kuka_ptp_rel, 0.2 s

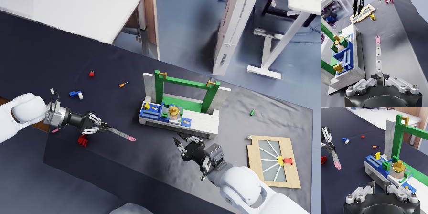R joints 19 23 -70 126 78 -22 3, 439 -30 176, 48 66 -58, 82 -58 1, 22. L joints -14 -4 70 -101 -29 -25 42, 404 237 118, 21 -76 -61, -91 8 -41, 12. Camera 198 -45 898, 42 14 -90, 31 -95 0

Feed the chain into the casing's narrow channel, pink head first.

R: PTP_REL {A1 0.16, A2 0.08, A3 -0.13, A4 -0.08, A5 0.05, A6 0.04, A7 -0.01}
R: GRIP(22.7)
L: PTP_REL {A1 -1.92, A2 -4.79, A3 -1.10, A4 6.41, A5 -5.28, A6 7.77, A7 8.26}
L: GRIP(0.0)
